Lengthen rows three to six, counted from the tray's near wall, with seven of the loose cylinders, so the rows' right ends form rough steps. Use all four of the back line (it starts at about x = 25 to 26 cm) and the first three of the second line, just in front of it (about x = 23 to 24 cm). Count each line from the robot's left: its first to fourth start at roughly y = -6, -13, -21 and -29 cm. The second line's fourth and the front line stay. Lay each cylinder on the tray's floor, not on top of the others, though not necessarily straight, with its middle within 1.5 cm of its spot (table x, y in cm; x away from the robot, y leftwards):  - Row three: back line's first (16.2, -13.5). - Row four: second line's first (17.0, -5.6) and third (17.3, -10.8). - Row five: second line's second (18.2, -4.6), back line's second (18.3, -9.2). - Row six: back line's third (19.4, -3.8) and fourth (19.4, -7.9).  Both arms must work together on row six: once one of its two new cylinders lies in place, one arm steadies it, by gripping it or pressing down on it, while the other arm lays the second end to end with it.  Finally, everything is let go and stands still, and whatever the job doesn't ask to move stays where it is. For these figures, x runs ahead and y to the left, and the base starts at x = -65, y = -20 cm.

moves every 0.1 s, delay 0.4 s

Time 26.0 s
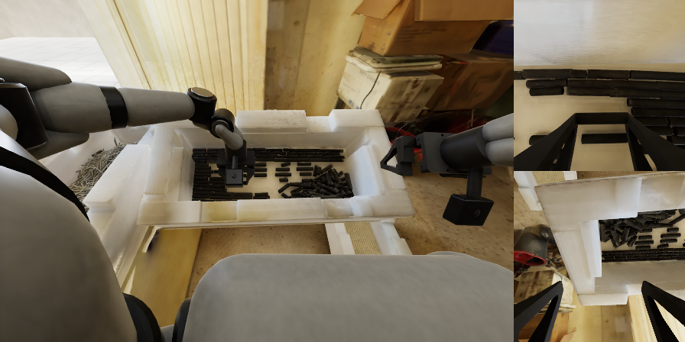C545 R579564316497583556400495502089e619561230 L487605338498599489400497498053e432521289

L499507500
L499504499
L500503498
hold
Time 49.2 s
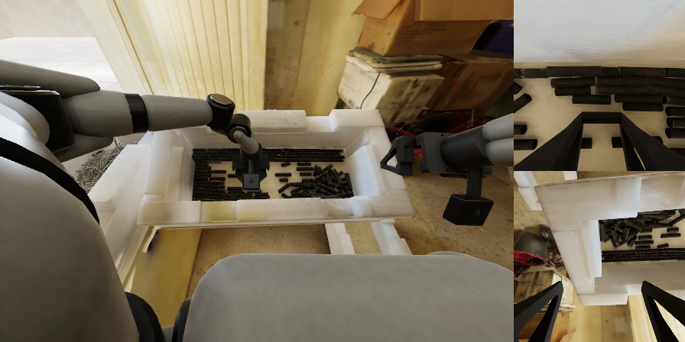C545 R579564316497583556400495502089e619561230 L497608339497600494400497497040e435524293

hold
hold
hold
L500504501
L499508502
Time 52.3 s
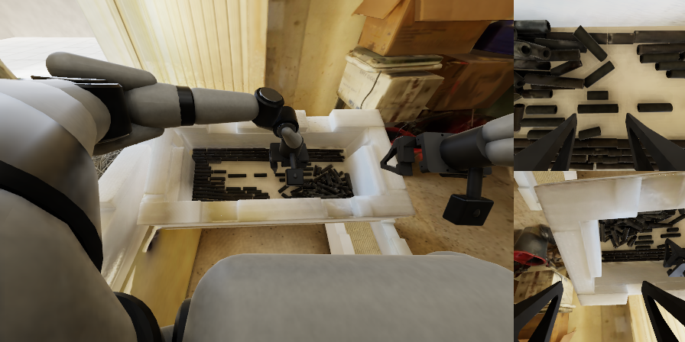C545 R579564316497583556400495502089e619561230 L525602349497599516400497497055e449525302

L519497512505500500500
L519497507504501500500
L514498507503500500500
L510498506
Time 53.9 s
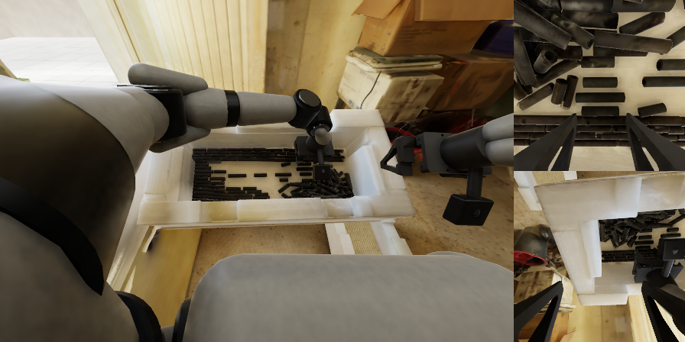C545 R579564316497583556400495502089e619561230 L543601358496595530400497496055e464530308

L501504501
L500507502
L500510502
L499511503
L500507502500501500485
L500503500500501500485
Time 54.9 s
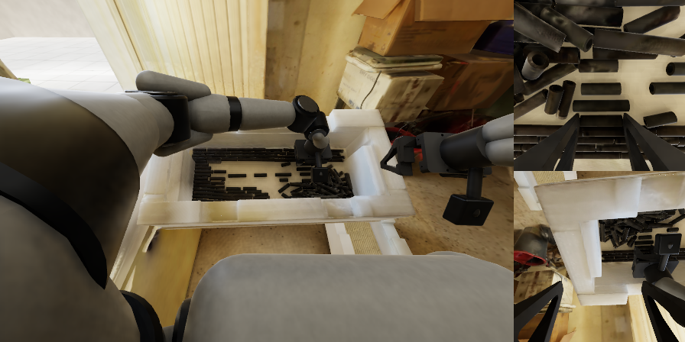C545 R579564316497583556400495502089e619561230 L543605360497595530400498496046e465532308

L500494497
L500487494
L493486490499500500500
L482487491498499501500
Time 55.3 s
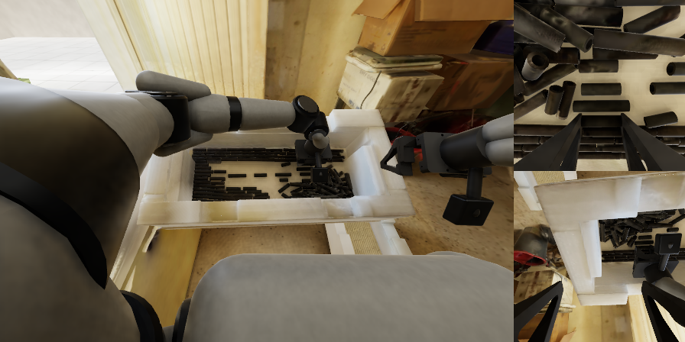C545 R579564316497583556400495502089e619561230 L543605359497595530400498497043e465531308

L469492492496498501500
L463495490495499501500
L467496490496499501500
L468498490496499501500
L467499488495500500500
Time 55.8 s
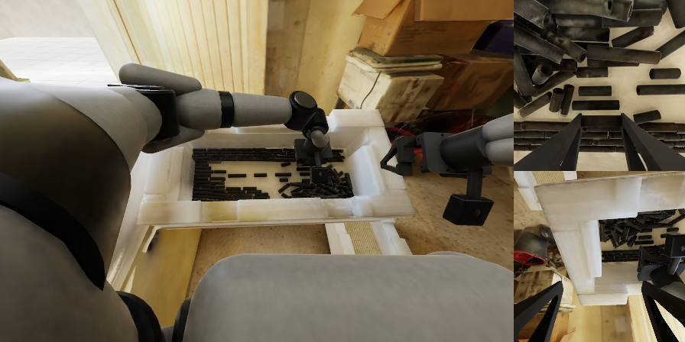C545 R579564316497583556400495502089e619561230 L540602355498596527400499498043e461529307

L470500489496500500500
L468500491496500500500
L468500488495501500500
L470500490496500500500
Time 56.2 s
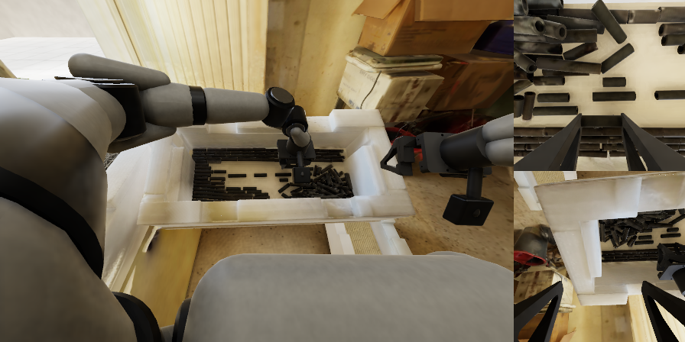C545 R579564316497583556400495502089e619561230 L527601351497598521400497498043e451526303

L469501490496499500500
L468501488495500500500
L470501490496500500500
L475501493497500500500
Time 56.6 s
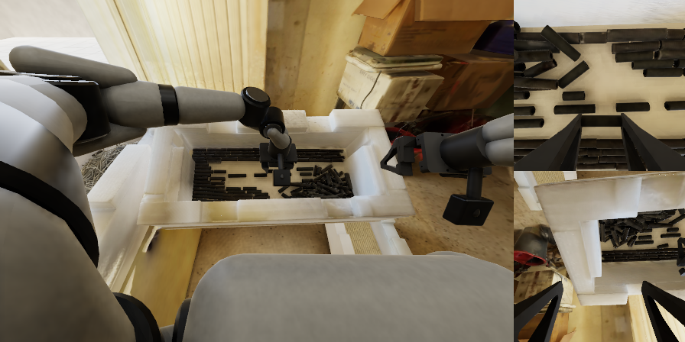C545 R579564316497583556400495502089e619561230 L514602347496599515400496499043e443523298

L480501493497500499500
L483501493497500499500
L486501494
L489501495498500500500
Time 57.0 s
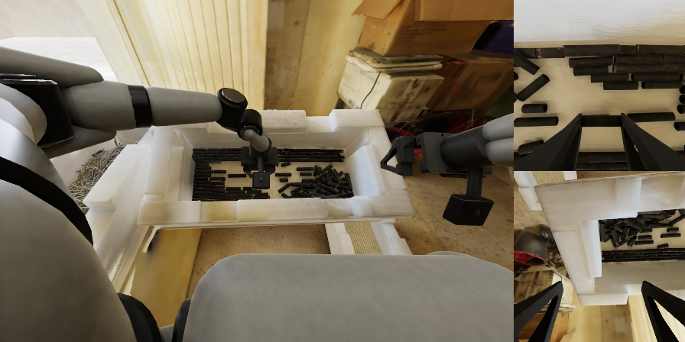C545 R579564316497583556400495502089e619561230 L502603344496599509400496499043e436521293

L492500496
L494500497
L496501499
L499503500
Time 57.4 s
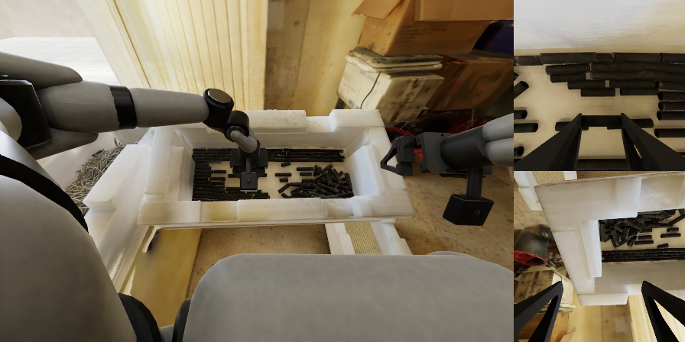C545 R579564316497583556400495502089e619561230 L495604342496600506400496499043e433520290

L500504501
L500505501
L500505502
L501503501
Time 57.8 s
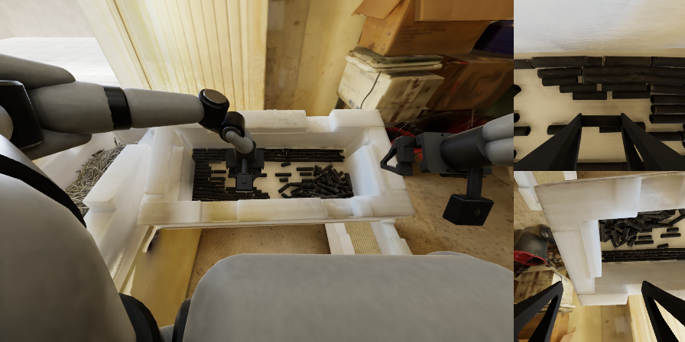C545 R579564316497583556400495502089e619561230 L493605341496600505400496499043e432520289

hold
hold
hold
hold
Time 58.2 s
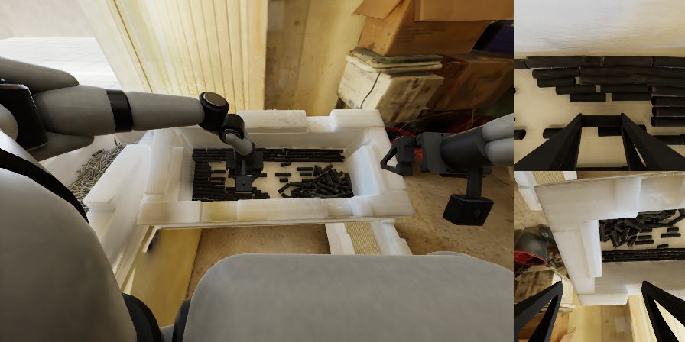C545 R579564316497583556400495502089e619561230 L492606342496600505400496499043e432521289

L501504500497500500500
L501508499495499500500
L499510500496499500500
L498508501
L498504502500500500507
L499501501501500500507
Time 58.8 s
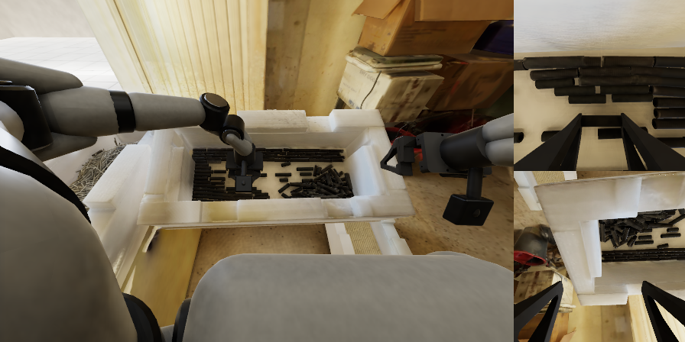C545 R579564316497583556400495502089e619561230 L492608342496600503400496499043e433521290

L499500501500500500505
hold
hold
hold
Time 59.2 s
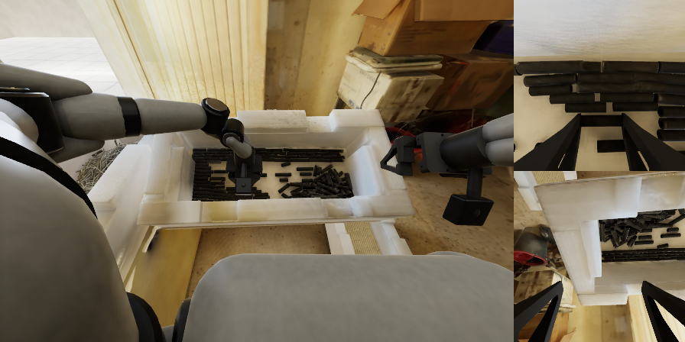C545 R579564316497583556400495502089e619561230 L492611342496600500400496499046e434523291

R498502504497501504500 L500494498
R497503507494502507500 L500488496
R495504512491504512460 L510484498503499500500
R492505514490505515460 L516481503507498501500
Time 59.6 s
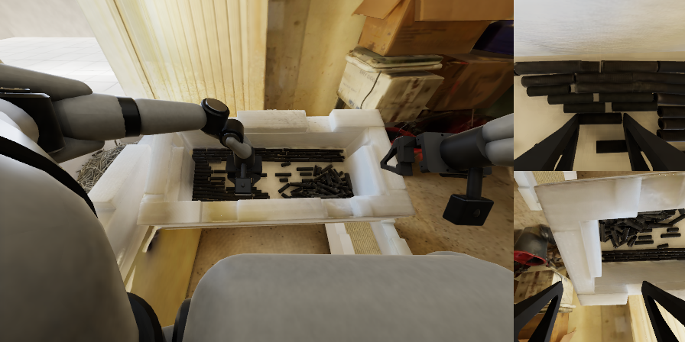C545 R579564316497583556400495502089e619561230 L492611342496600501400496499049e433523291

R492506513490504514460 L525483508509498500500
R493504511491503511460 L529487512510498501500
R494503511492503511463 L533489513510498501500
R494504510492503511479 L535490513510499501500
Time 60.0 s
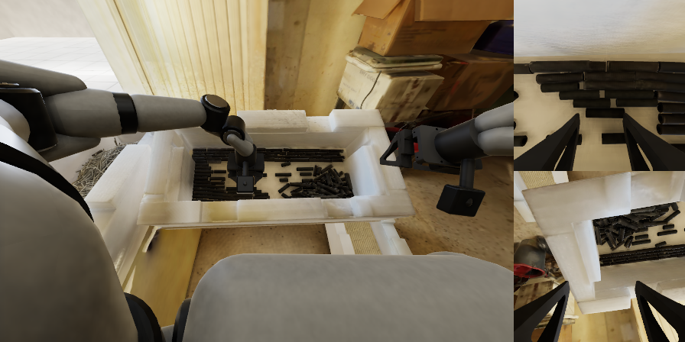C545 R578566320490587549401485508064e620559233 L495607341498600503400498498049e433522290

R494504510492503511500 L534491515510499501500
R494503510492503511500 L533493516510498500500
R496502507496502507500 L521495509506499500500
R497502506496502506500 L517497508505499501500
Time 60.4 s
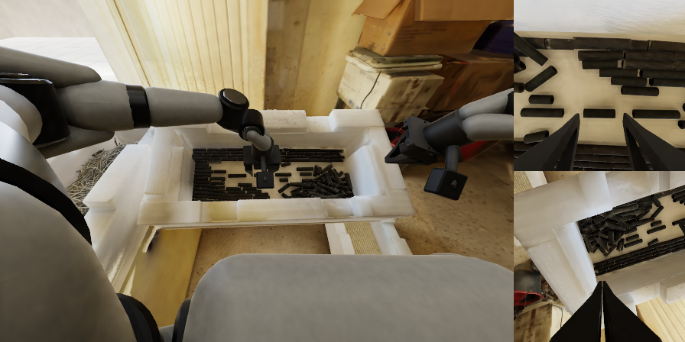C545 R576568324478589539406470515000e622556237 L506602346498599516400499494049e437521293

R497502506495502507500 L517498512506498501500
R497503507495502507500 L520499512507498501500
R496502506496502506500 L517499509505499501500
R497501505497502505500 L512500507504499501500
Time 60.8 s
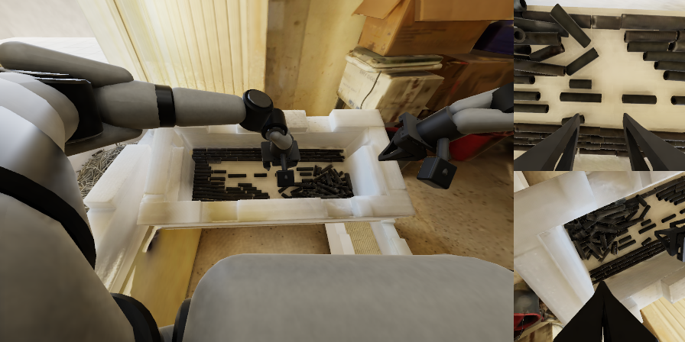C545 R574569328469589533410461521000e623554240 L518600350498596526400500493049e443522298

R498500504497502504500 L508501506503498500500
R499500503498501503500 L505501504
R498502504497501504500 L501503503
R497502505497502506500 L498504503
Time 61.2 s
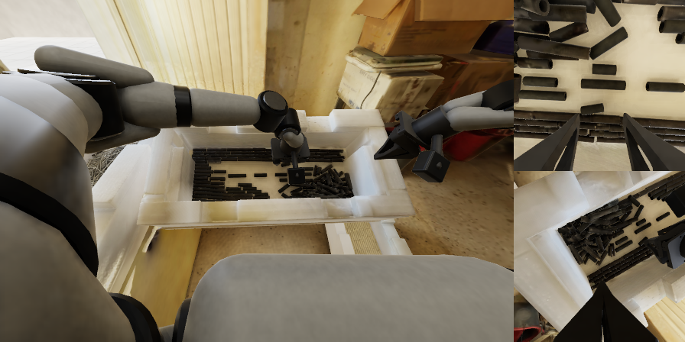C545 R573570330463589528414456526000e623552243 L525599355498594534400501492049e447524301

R497502505496502506500 L498505503
R497501505496502506500 L499505502
R498501506496502505500 L499505502
R497501506496502505500 L499505501
